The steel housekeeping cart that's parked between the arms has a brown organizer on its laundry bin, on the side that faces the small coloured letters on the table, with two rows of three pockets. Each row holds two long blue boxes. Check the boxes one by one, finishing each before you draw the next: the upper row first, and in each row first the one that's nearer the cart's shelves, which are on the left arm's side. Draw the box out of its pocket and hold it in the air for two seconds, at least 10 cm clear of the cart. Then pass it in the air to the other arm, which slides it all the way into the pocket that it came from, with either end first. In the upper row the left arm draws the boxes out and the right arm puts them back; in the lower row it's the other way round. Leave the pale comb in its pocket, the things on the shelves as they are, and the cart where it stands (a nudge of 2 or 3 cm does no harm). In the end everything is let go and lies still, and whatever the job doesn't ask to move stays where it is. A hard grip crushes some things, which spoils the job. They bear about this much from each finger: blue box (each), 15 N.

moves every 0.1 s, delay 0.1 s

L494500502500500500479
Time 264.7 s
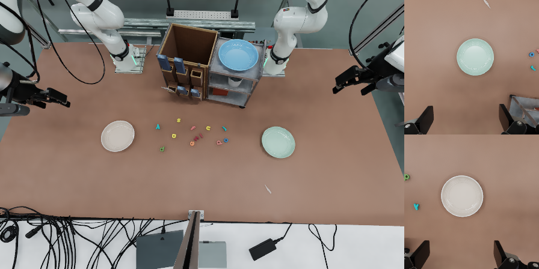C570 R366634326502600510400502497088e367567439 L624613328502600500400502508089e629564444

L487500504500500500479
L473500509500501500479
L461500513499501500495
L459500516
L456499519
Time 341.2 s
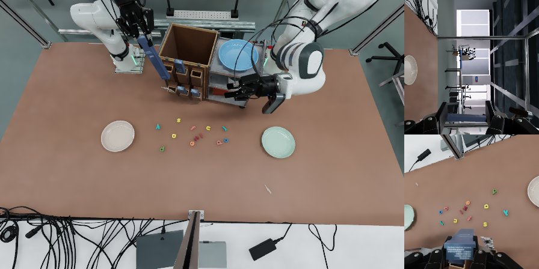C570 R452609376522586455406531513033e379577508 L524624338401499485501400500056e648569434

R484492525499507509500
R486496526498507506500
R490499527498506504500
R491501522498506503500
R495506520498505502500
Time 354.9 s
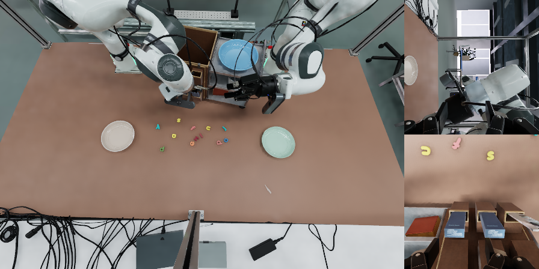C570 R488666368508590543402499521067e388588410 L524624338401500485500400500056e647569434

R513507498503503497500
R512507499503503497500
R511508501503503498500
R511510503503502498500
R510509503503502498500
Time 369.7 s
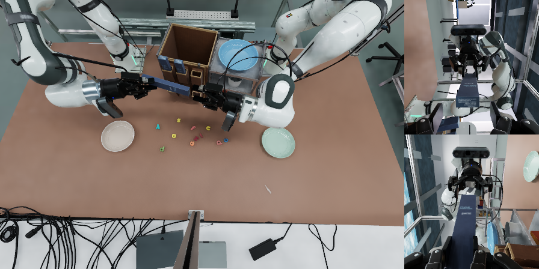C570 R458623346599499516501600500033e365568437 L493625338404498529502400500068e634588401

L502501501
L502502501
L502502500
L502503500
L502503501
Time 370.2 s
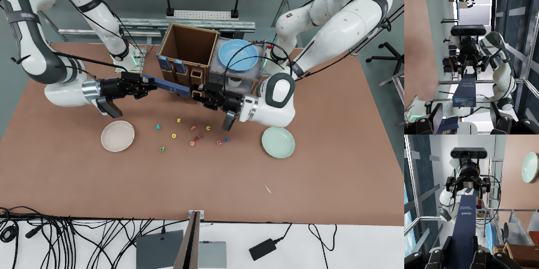C570 R458624346599500516500600500033e366568438 L493625338404499528501400501068e634588401

L501503501
L501502501
hold
hold
hold
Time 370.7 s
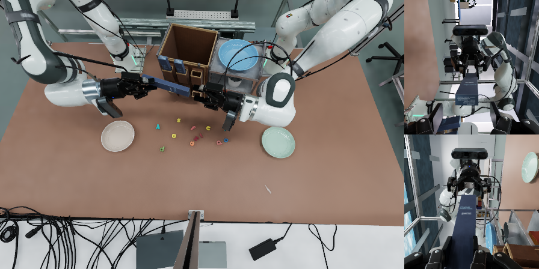C570 R458624346599500516500600500033e366568438 L494626338404500528500400500068e634588402

hold
hold
hold
hold
L496500500500501501500
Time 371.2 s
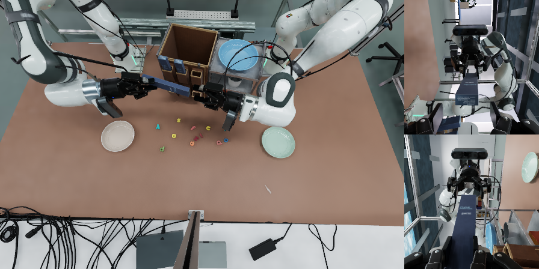C570 R458624346599500516500600500033e366568438 L494626338404500528500400500068e634588402

L493500501500502502500
L485500503500505503500
L479500505500506503500
L475499505500507504500
L476497502500506505500
L479497500501505505500
L483498497501505505500
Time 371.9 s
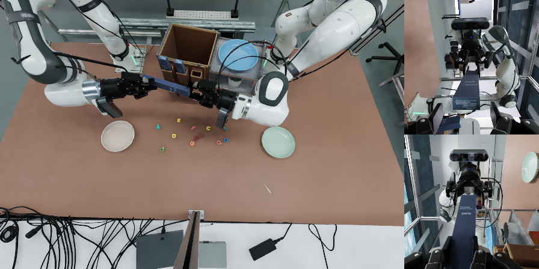C570 R458624346599500516500600500033e366568438 L488626341405501532500400502068e631589401

L486499496501504505500
L488499496502504504500
L488499497502503504500
L487499497502503504500
L489500497501503504480
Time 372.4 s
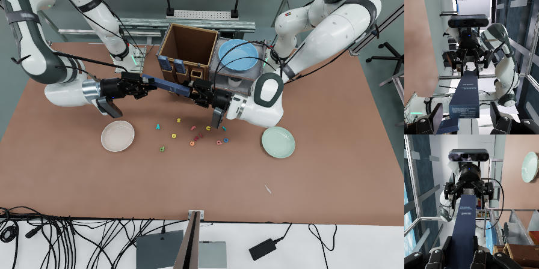C570 R458624346599500516500600500033e366568438 L484625342406499534501400502068e629590399

L490500496501502503480
L492500494501502503480
L494501494501502503495
L494501494501502503500
L494501494501502503500
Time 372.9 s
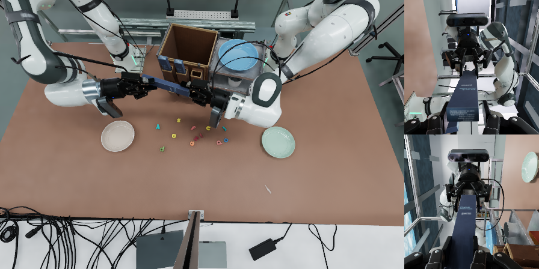C570 R458624346599500516500600500033e366568438 L483625343406499534502400502048e628591398

L495501495501502503500
L496501496502501503500
L499500498
hold
L502498502
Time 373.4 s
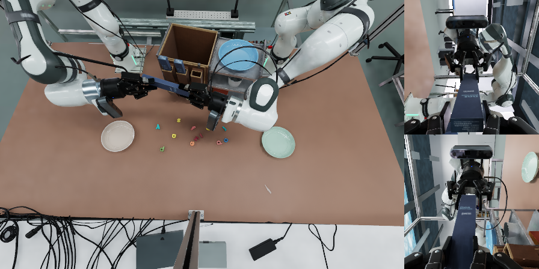C570 R458624346599500516500600500033e366568438 L481626341407496535505400500048e627595395

L501497502
L501498503
L501499503
L501499503
L501499503
L501500502
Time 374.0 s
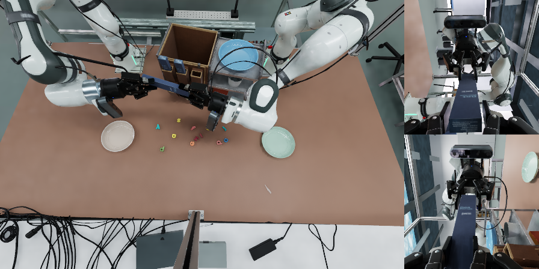C570 R458624346599500516500600501033e366568438 L481625341407495536506400499048e627595395

L502501502
L502501501
L502502501
L502503501
L502503501
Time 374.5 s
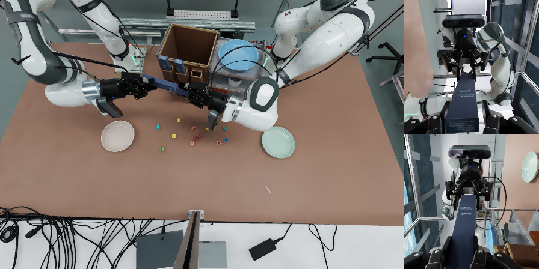C570 R458624346599500516500600501033e366568438 L481625341407495536505400500048e627595395

L502503500
hold
hold
hold
hold
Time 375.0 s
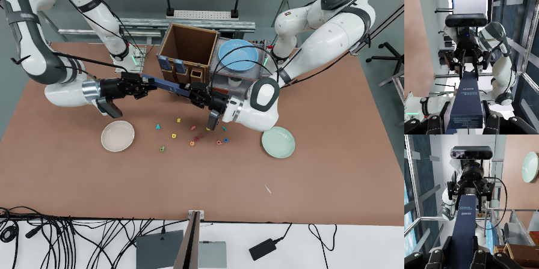C570 R458624346599500516500600500033e366568438 L482626341407496536504400500048e628594396

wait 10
L499499500500500500485
L499499500500500500485
L499499500500500500486
hold
hold
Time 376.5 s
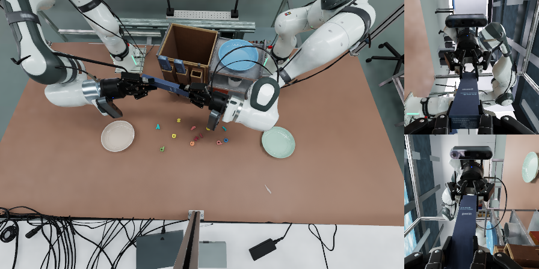C570 R458624346599500516500600500033e366568438 L482626341407496536504400500033e628594396

hold
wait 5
R500500500500500500523
R500500500500500500523
R500500500500500500522
R500500500500500500510
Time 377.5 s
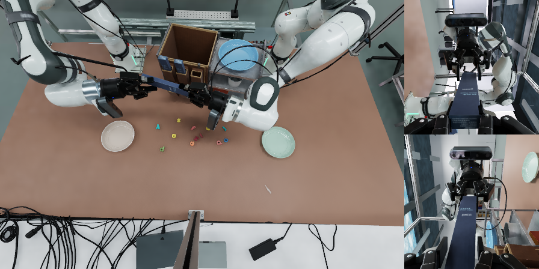C570 R458624346599500516500600500051e366568438 L482626342407496536504400500033e628594396

L500500498
L501499498
L501499498
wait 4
R494500500
R488500501
R473500501
R458500502
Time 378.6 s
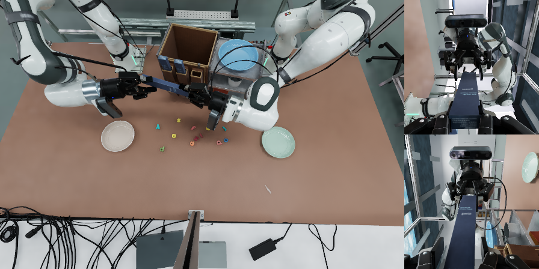C570 R458624345599500515500600500055e365568438 L482625341407496535504400500033e627594396

R457500505
R457503508502498507500 L503499500500501498500
R462505511504496514500 L505499499500501496500
R468506512506495521500 L512496497499502490500
R471504512507494525500 L519495497498503484500
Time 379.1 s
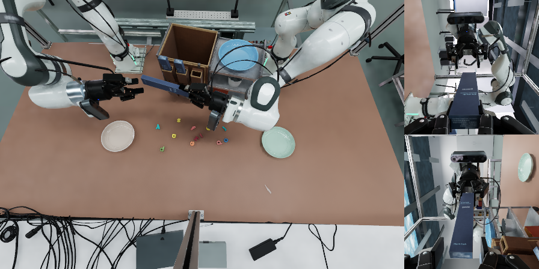C570 R444624344599502516497600504055e363568438 L482625340406497535503400499033e627593397

R474503513507494528500 L525495498497505478500
R474504513508494529500 L528496499496506474500
R474507514508494529500 L528498500496506472500
R473508514508494528500 L525501501496505471500
R473510514509495527500 L521505503497505471500
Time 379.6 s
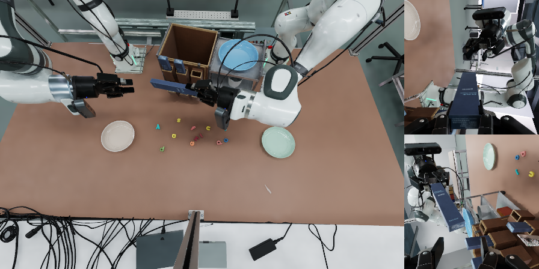C570 R437626345592530525467594512055e365567440 L491620338410521538477403500033e626586403

R473511513509495527500 L519509505497505471500
R475513514509494527500 L516512506497506471500
R477513514509494527500 L515515506498506471500
R479514513510494526500 L513519507498505472500
R479515512511494525500 L512521508498505472500
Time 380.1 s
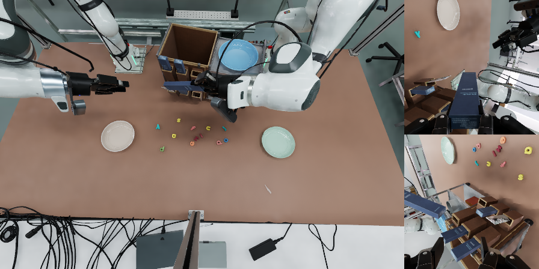C570 R428631348576555533437576517055e365567439 L496619342425551542445416505033e620583408

R480515511511494523500 L511526511498505472500
R481515509511494521500 L510529512498505471500
R484511508509495515500 L507534515498504472500
R487508507508496511500 L505539516499504472500
R489504506506497507500 L503546518499504473500
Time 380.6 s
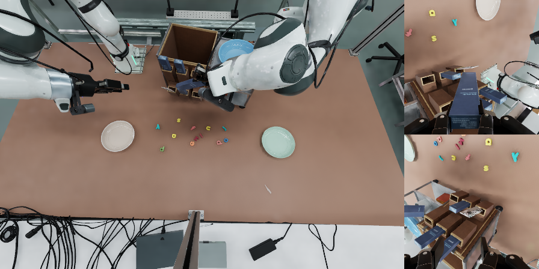C570 R423637350558570542419556520055e363569435 L498624349448574543421440509033e612584409

R491501506505498505500 L502550518500504474500
R492499506504498504500 L501552517500504477500
R493499507503498504500 L501553516500504479500
R493499508503498504500 L503551512500503483500
R493499508503498504500 L504548510500503485500
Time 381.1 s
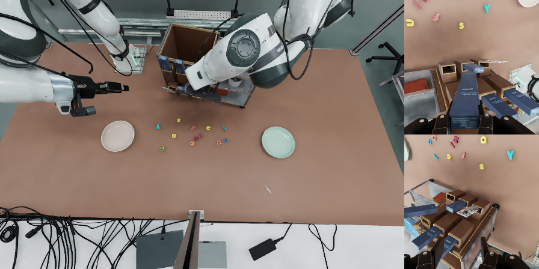C570 R422638350556570545418553521055e362570433 L497637360472586544408464513033e603586410

R495499506502498503500 L506544507499502487500
R497499503 L508543506499502488500
R498500501 L509535502499502491500
L510534501499502492500
L509533499498502493500
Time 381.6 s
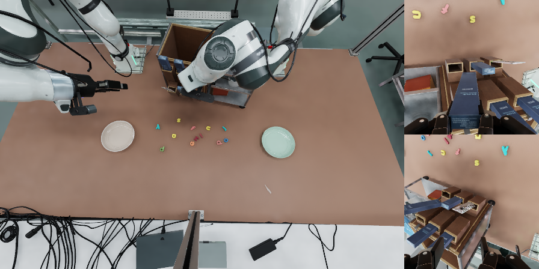C570 R421638351553571547416550520055e362570433 L496646365482588545405473513033e599588410

L509531498498502493500
L507531498498502494500
L506530498498502495500
L506530498498502495500
L506530497498502495500
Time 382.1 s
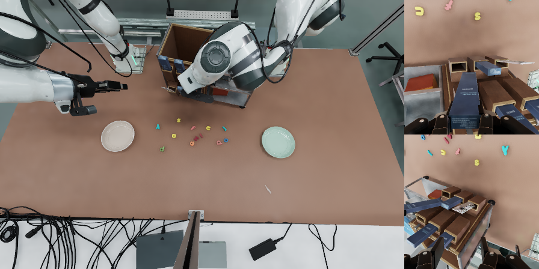C570 R421638351553570547416550520055e361570432 L497650367485588546404476514033e599588410

L506529498497501495500
L506528499497501496500
L507526498497501496500
L508523498497502496500
L509519497497502496500
